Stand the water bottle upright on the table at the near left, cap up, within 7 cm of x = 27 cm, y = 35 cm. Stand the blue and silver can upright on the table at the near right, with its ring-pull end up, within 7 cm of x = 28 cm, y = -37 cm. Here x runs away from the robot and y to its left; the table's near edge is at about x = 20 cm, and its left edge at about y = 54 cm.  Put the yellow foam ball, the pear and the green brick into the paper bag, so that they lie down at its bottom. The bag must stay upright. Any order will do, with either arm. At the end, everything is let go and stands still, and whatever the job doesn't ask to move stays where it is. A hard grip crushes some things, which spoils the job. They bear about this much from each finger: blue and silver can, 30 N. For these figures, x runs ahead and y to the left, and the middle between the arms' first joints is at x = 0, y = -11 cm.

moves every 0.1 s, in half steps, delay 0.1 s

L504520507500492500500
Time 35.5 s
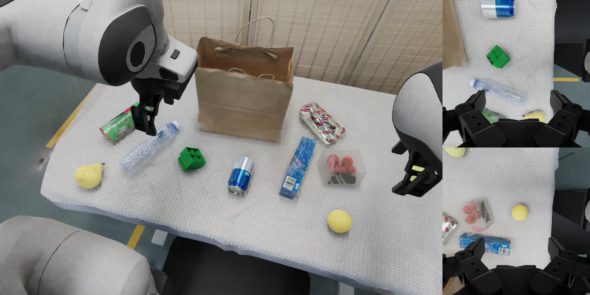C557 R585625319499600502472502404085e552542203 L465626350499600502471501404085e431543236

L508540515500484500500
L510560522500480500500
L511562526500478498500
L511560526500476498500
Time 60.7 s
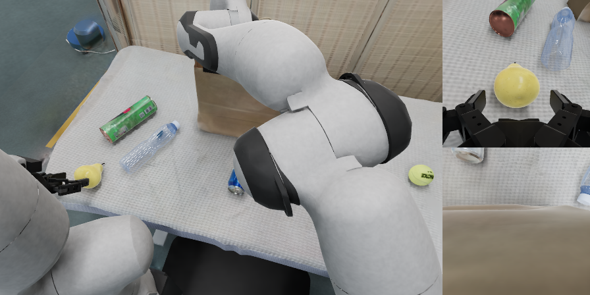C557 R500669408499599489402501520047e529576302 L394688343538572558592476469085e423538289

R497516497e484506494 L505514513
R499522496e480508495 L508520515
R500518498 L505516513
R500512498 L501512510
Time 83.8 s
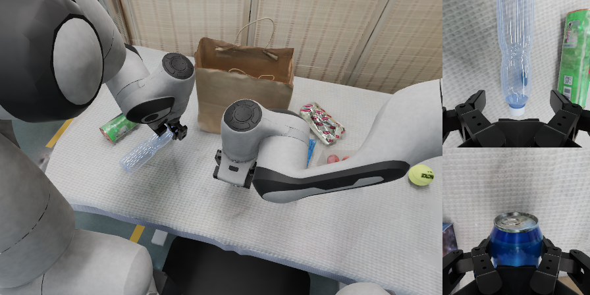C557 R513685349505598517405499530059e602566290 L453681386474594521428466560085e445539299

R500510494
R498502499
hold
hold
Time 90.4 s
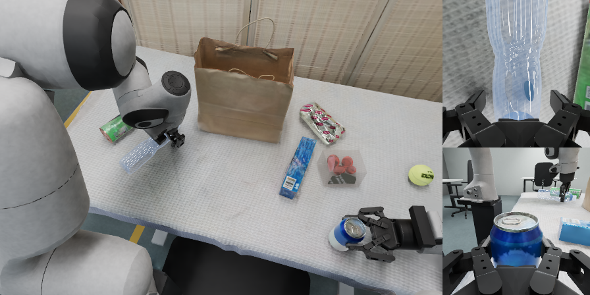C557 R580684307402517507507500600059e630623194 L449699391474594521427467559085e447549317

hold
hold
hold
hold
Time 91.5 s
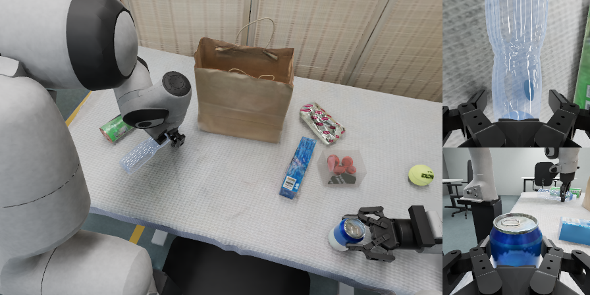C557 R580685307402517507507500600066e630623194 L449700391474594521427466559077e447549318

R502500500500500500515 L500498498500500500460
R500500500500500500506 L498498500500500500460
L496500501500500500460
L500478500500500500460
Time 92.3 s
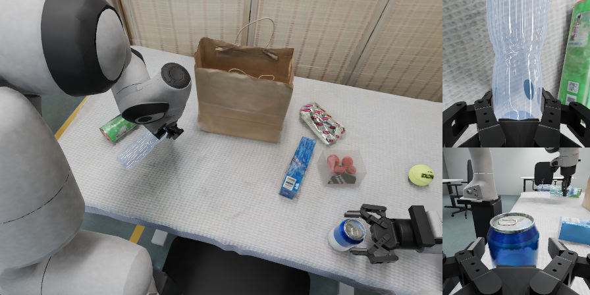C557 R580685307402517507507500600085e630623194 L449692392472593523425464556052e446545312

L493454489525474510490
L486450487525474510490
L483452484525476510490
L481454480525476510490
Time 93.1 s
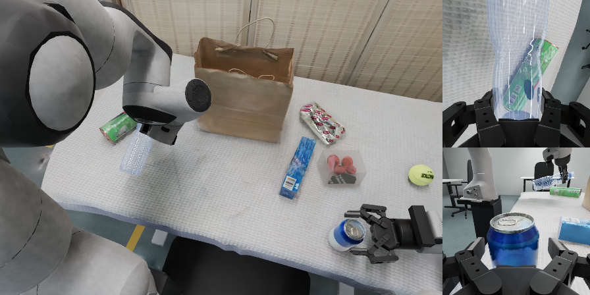C557 R580685307402517507507500600085e630623194 L442671386446574540420441502052e446537292

L472460478526476512490
L470462479528478512490
L472466478528478512490
R508498498 L470470479528478512490
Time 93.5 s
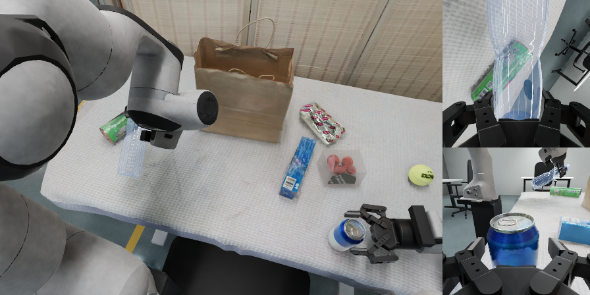C557 R580685307402517507507500600085e630623194 L435663382433561542427437475052e445535286

R514498498 L470470479528476512490
R526494497 L472472480528478512490
R532492496 L470474479528478512490
R538492495 L469476477529480509490
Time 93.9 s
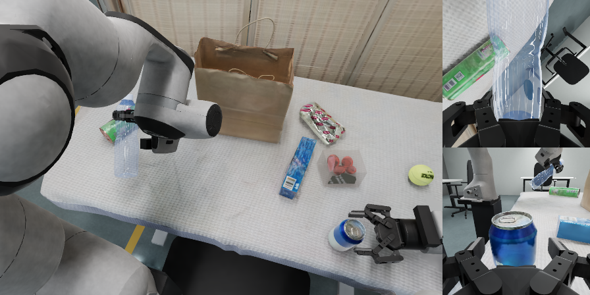C557 R584684307402517507508500600085e631623194 L428657378421546541439439450052e446535285

R538494496 L471480476528480512490
R538494496 L471482476528480512490
R536492497 L471482476530480511490
R536488495 L471484474529480509490
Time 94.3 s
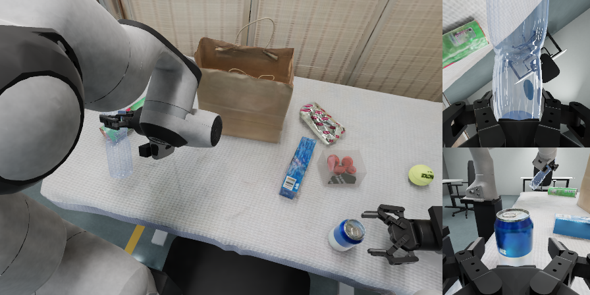C557 R592683306402517507508500600085e631622195 L421652373412531536453448429052e448536287

R535484493 L470484471530480511490
R533480492 L474488470530480511490
R531478490 L473492468532480511490
R529476491 L473496468531480509490
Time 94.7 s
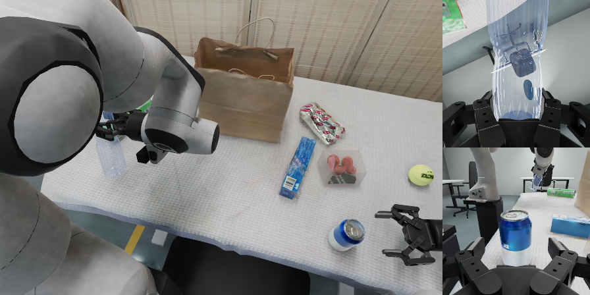C557 R598680305402517507508500600085e631620195 L415649368406518529466461414052e450537290

R528476489 L475498465531482509490
R517486494e497506495 L487500481517490504490
R513488495e497506495 L490504484514492505490
R513486495 L489506480519488503490
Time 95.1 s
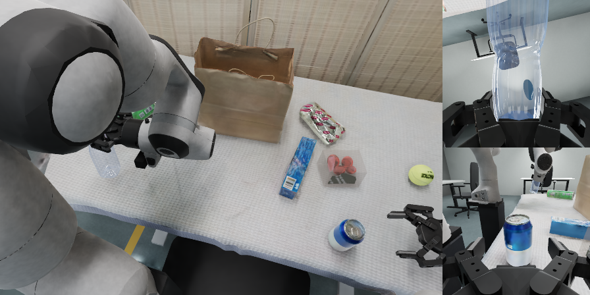C557 R604676304402518507507500600085e631618195 L410649362402508520479478405052e452539296

R518484491 L485512475518488506490
R511488493 L493508489511494503490
R505494497 L497504495509494502490
R506494499 L499508494511494501490
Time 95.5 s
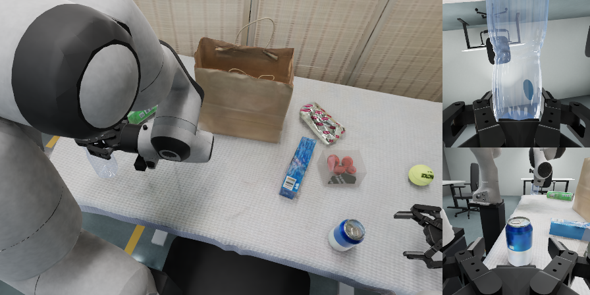C557 R606673303402517507507500600085e631618194 L408650358401503514486490402052e454541301

R512490497 L496516493511494501490
R511490495 L498516492509494504490
R509490494 L499512494509492502490
R507492496 L499510496509494502490
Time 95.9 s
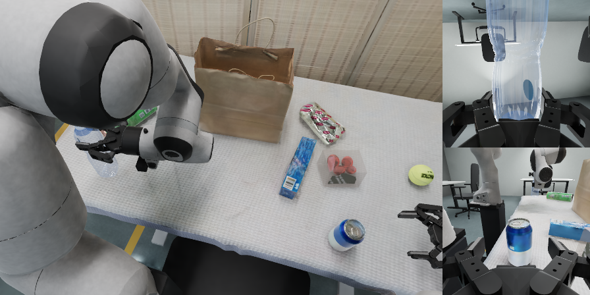C557 R608671302402517507507500600085e631618194 L407653357401501510490496401052e456543305

R505494497 L500506498506496500490
R503498497 L500502498
hold
hold
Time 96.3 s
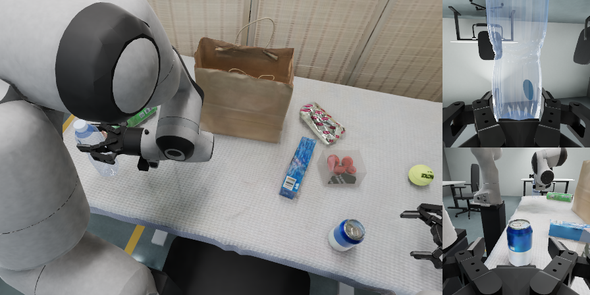C557 R609670302402517507507500600085e631617194 L407654357400500507493500400052e457544308

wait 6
L500512498
L500520498
L500520500
L500516502
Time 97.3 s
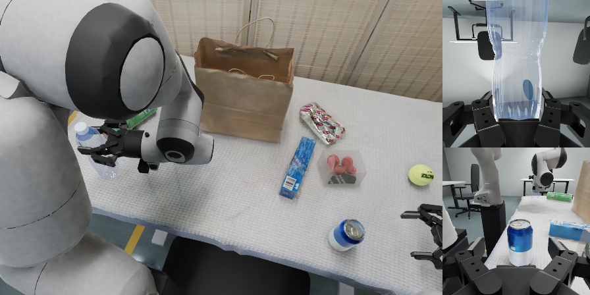C557 R609670302402517507507500600085e631617194 L407656356400500507493500400052e458545309

L500512502
L500516500
L500516502
L500516502
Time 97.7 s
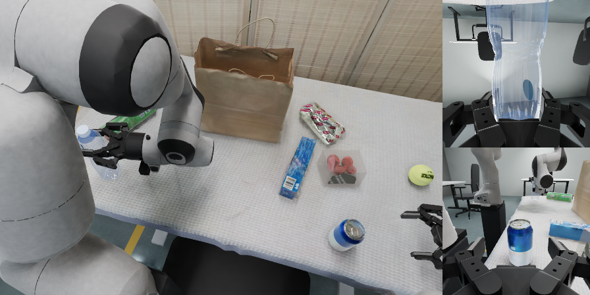C557 R609670302402517507507500600085e631617194 L407659356400500507493500400052e459547312

L500516502
L499516502
L499514502
L499514502
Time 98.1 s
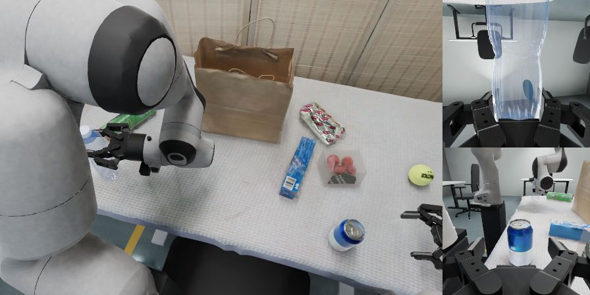C557 R609670302402517507507500600085e631617194 L407660356400498507493500400052e460548314

L499514502
L499514502
L500514502
L500514502
L500514502
L500514502
L500514502
L500514502
L500514502
L500514502
L500514502499500496533
L500514502499500496533
L500514502499500496533
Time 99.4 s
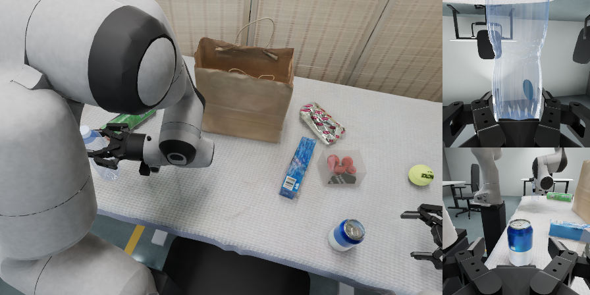C557 R609670302402517507507500600085e631617194 L407660356400498507493500400052e460548314

L500506500500500500525
L523502500500500500516
L545506499500502500507
L565508496
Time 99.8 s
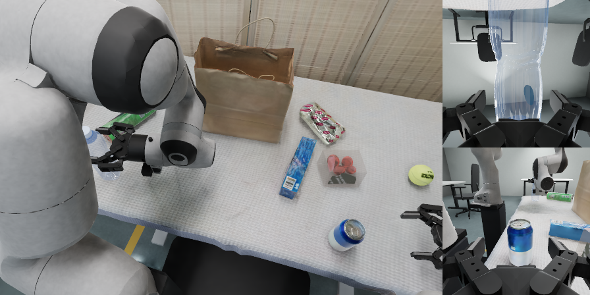C557 R609670302402517507507500600085e631617194 L410662357400500507493500400085e461549315

L568508493
L560506491
L551502491
L539500490
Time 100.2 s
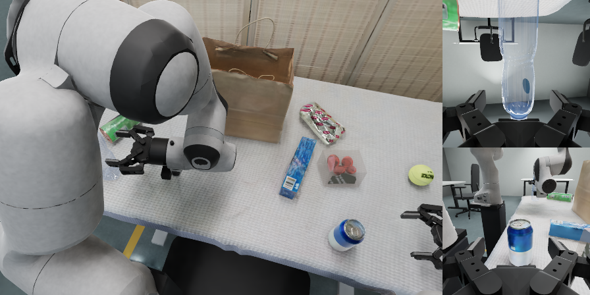C557 R609670302402517507507500600085e631617194 L423663355400500508492500400085e466551315

L521500495
L517500496
L519500493
L523498492
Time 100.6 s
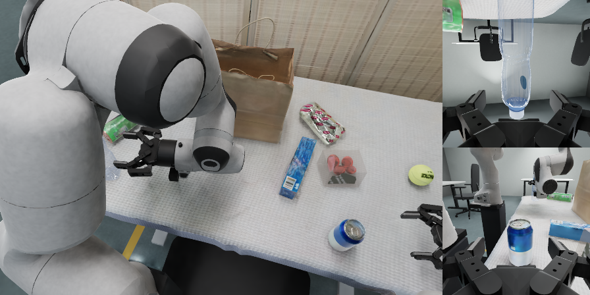C557 R609670302402517507507500600085e631617194 L427663354400500507493500400085e468552315

L519498493
L513498493
L513500495
L517498494
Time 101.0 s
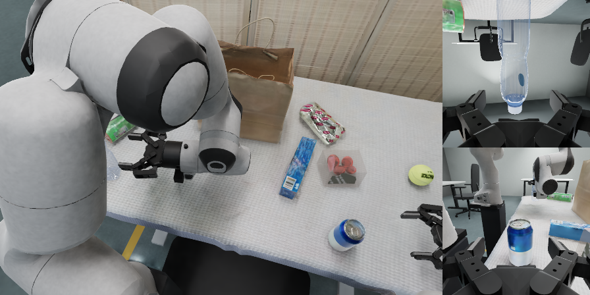C557 R609670302402517507507500600085e631617194 L431663353400500507493500400085e470552314

L517498494
L509498496
hold
hold
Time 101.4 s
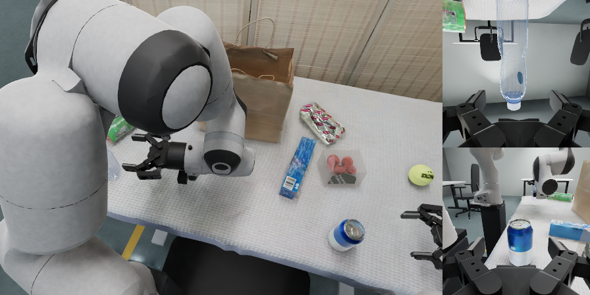C557 R609670302402517507507500600085e631617194 L434663352400500508492500400085e471552314

hold
hold
hold
hold
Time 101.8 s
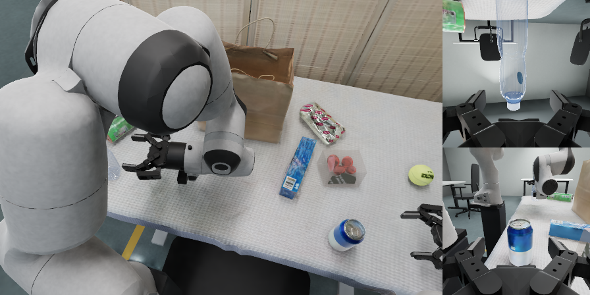C557 R609670302402517507507500600085e631617194 L434663352400500507493500400085e471552314

hold
hold
hold
hold
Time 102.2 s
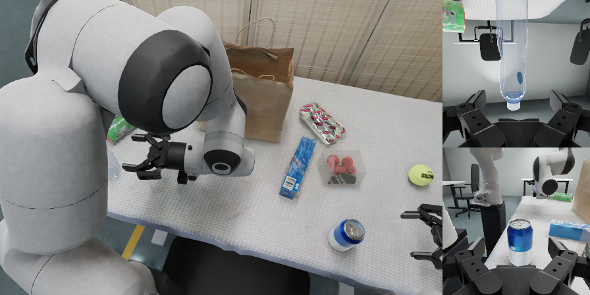C557 R609670302402517507507500600085e631617194 L434663352400500507493500400085e471552314

hold
hold
hold
hold
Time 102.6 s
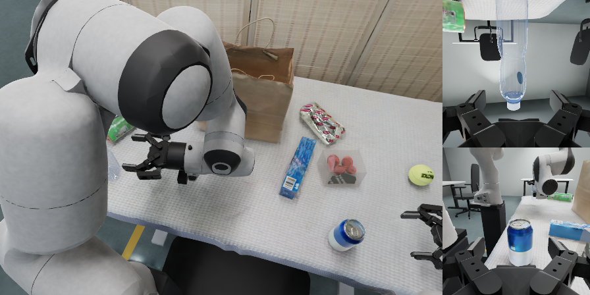C557 R609670302402517507507500600085e631617194 L434663352400500507493500400085e471552314

done
